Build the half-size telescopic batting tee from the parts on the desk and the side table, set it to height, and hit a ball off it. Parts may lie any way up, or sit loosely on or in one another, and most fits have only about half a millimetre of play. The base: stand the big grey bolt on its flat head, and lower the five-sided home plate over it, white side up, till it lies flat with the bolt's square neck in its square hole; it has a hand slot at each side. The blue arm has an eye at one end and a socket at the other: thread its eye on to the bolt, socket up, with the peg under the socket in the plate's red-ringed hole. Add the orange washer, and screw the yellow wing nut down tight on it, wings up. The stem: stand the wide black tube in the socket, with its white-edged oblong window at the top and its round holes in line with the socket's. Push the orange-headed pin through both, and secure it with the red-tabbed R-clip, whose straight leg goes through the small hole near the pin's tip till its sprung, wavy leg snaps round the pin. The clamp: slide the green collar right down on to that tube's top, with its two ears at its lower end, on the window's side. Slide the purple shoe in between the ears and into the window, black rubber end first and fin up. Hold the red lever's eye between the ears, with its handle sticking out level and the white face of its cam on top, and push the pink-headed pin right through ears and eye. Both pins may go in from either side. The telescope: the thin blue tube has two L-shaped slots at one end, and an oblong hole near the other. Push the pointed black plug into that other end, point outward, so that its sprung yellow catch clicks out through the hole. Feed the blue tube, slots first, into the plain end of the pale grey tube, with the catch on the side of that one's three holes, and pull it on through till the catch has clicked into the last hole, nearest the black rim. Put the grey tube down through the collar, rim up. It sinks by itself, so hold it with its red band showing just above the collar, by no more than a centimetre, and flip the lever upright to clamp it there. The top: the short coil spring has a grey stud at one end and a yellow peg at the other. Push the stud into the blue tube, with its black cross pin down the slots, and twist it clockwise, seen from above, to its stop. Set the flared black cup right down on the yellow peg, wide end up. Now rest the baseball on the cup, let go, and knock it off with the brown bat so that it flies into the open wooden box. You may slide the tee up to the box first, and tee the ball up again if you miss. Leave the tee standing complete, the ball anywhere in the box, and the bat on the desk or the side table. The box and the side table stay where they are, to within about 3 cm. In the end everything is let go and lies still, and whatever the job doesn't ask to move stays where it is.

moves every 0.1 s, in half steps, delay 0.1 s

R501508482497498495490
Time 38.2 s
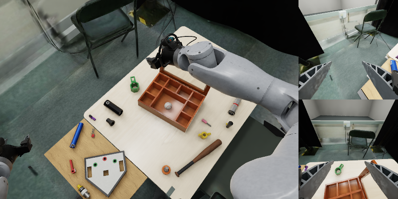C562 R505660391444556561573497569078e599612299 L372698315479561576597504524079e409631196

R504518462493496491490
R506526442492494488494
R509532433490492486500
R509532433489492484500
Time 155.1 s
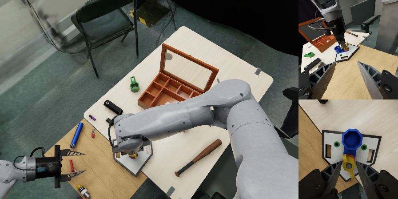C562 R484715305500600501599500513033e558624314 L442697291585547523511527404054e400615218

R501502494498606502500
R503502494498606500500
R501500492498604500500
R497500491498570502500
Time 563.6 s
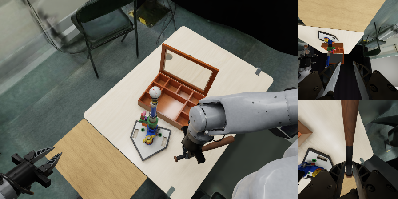C562 R535698298486596476527480406014e606591298 L428665296547550573416501554031e445654190

R485440550495536493490
R484440548497536493490
R479436541497536493490
R478432535497536491490
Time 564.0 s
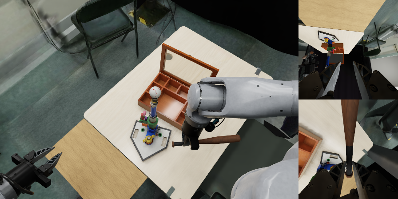C562 R533686306485596474500474403014e607589297 L428665296547550573416501554031e445654190

R471426528501536492490
R464412530505538493490
R456390523510544490490e459366515
R454374519515548486490e459364501
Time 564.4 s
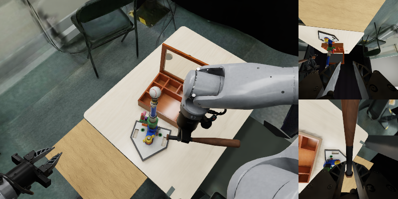C562 R526676307483595474479470407014e603580300 L428665296547550573416501554031e445654190

R448368507516550487490e444348493
R440366496515550486490e422326481
R432370505515550484490e396316470
R428374516515548484490e380320457
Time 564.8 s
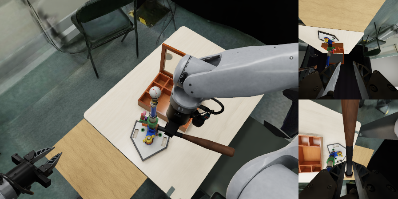C562 R515657307480596482455475415014e594559301 L428665296547550573416501554031e445654190

R421386535515544484490e370346451
R416402551514538488490e374382454
R421424561512530492490
R426438563507528495490
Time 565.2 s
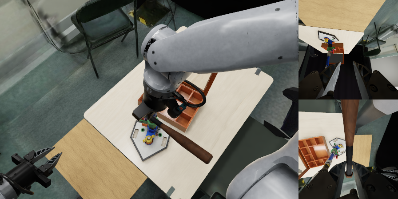C562 R499636312483598492430482431014e573534294 L428665296547550573416501554031e445654190

R435454562504528499490
R446472556504528499490
R462484542502522498490
R462490544502526502490e466504510
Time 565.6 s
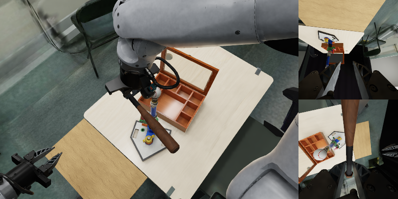C562 R487627323482598497417483447014e557528290 L428665296547550573416501554031e445654190

R459492552503534507490e469508517
R458498554503536509490
R463504552503536507490
R471510552503536507490
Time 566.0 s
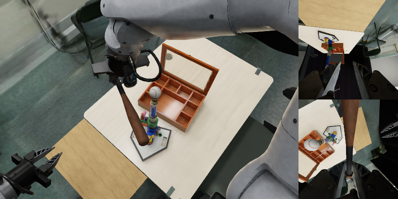C562 R478625333476597504408479468014e551528292 L428665296547550573416501554031e445654190

R473514550503534509490
R475516549503536509490
R476518547501536508490
R476518545501534508490e485520526
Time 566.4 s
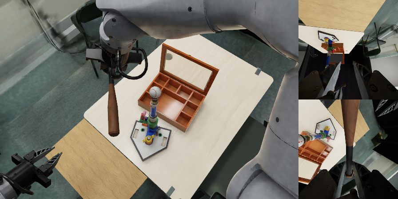C562 R472627343472595513404472493014e545530294 L428665296547550573416501554031e445654190

R478518543503530509490e490520525
R483514526501520508490
R488512520499516506490
R488510520499516504490
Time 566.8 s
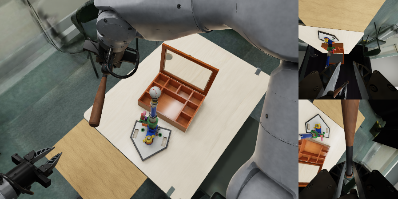C562 R468630351469593519406467511014e543533298 L428665296547550573416501554031e445654190

R488510520502516502490
R491508517502512502490
R492506513500510502490
R492506513499510504490
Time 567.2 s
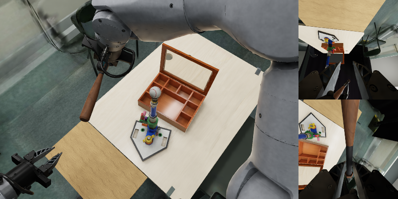C562 R466631354469592523409465520014e541534299 L428665296547550573416501554031e445654190

R494506511502508502490
R494506511502508502490
R494504509500508502490
R495504503
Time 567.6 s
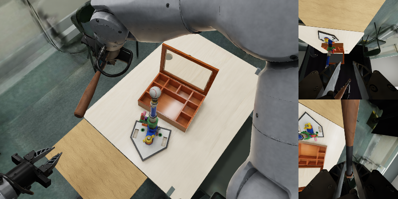C562 R465631357469591526411462525014e539535299 L428665296547550573416501554031e445654190

hold
hold
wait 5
R500498500505484495490
R502494500512468492490
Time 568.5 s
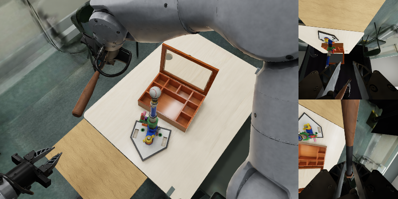C562 R465632357469592526410463524014e539535300 L428665296547550573416501554031e445654190

R500494502523434484490
R502496500531408475490
R502500498533400471490
R502498498535400472490
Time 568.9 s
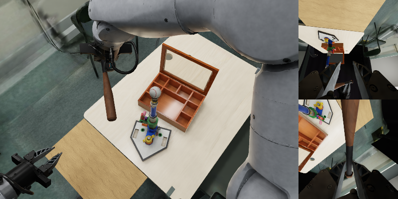C562 R464631357468591526408477468014e538535299 L428665296547550573416501554031e445654190

R500498498531408473490e522510516
R501498496517442483490e523510518
R499502496519436483490
R500502498528416476490
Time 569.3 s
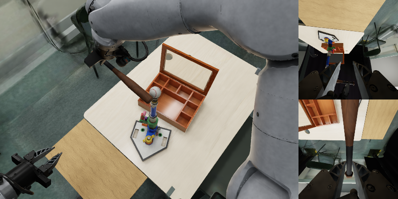C562 R464631358469591527440503420014e540536300 L428665296547550573416501554031e445654190

R503504494519440483490
R503502496519438483490
R503502496515452486490
R504502499512462488490
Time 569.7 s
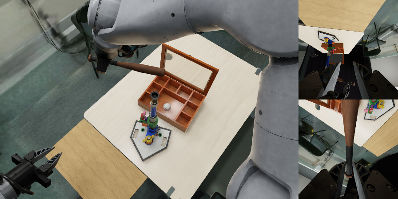C562 R464631357468591526485522404014e542536301 L428665296547550573416501554031e445654190

R502500500515454486490
R502498500510472491490
R502496502505494497490
hold
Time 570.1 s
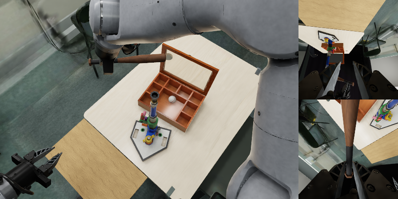C562 R464632357469591525509529405014e541536301 L428665296547550573416501554031e445654190

Re507502505
Re509504506
hold
R504502499
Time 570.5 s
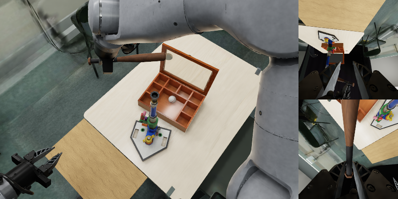C562 R464631357469591526509530405014e542536301 L428665296547550573416501554031e445654190

R504502501
hold
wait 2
R518498489498498500490
R535496475496496499490
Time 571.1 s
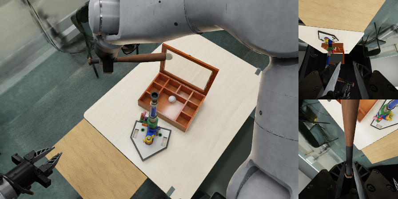C562 R465631357469591526509530405014e543536301 L428665296547550573416501554031e445654190

R549488464496492499490
R555484461498490500490
R555484463498492500490
R555484461496492499490
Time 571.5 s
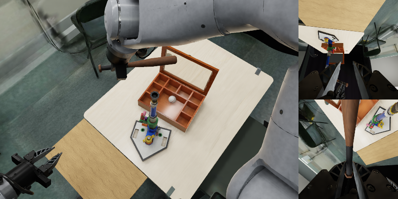C562 R474630350469593522515527405014e551533298 L428665296547550573416501554031e445654190

R556484457496490497490
R558482457498490500490
R535486474
R535490474496496499490
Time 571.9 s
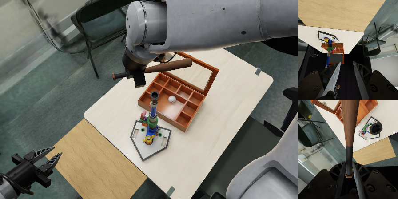C562 R485628342469593518522525406014e562530292 L428665296547550573416501554031e445654190

R549494464494492497490
R558494457494490499490
R535492474
R535498474494496499490
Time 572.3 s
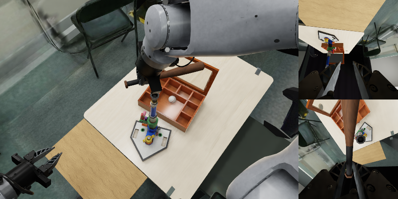C562 R495628335470595512527521406014e570529288 L428665296547550573416501554031e445654190

R549506464490492496490
R558510457489492496490
R533504475494496499490
R531512475492496499490
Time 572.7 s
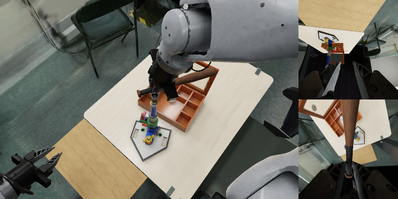C562 R504629328472596505532514406014e577529284 L428665296547550573416501554031e445654190

R545522465487492496490
R556528457481492495490
R533514475488496498490
R530520479489496496490
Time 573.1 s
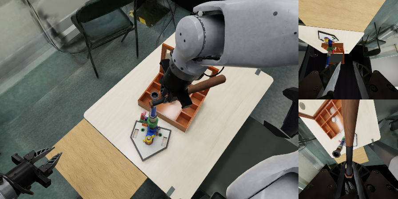C562 R512633322475597495537505407014e581531283 L428665296547550573416501554031e445654190

R540532470483494493490
R549544462479494492490
R531528475487496496490
R526532476487496496490
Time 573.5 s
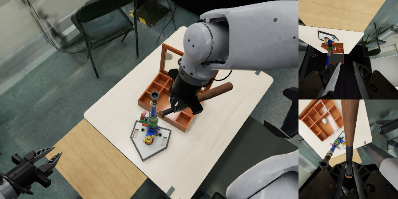C562 R520639317479597484540493409014e582532285 L428665296547550573416501554031e445654190

R531546471485494495490
R541558464481496493490
R524534476487498496490
R518540479490496496490
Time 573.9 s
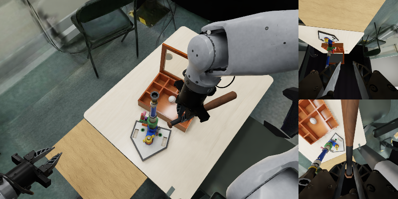C562 R526647311484595474543483411014e581535289 L428665296547550573416501554031e445654190

R518556477492496497490
R521568469489496496490
R514542476490498498490
R507544481494498499490
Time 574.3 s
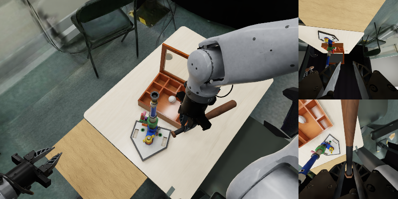C562 R529657307486594468545477413014e580539296 L428665296547550573416501554031e445654190

R502560486
R504572476498498500490
R503544482
R497546483500498500490e481522529
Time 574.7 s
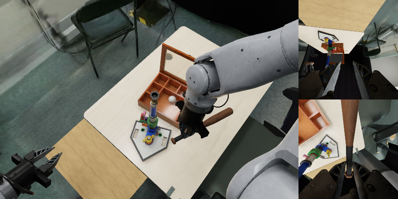C562 R530668305487594468546477414014e578544302 L428665296547550573416501554031e445654190

R490560488504498503490
R493574481502498500490
R496546485
R498546486502498500490
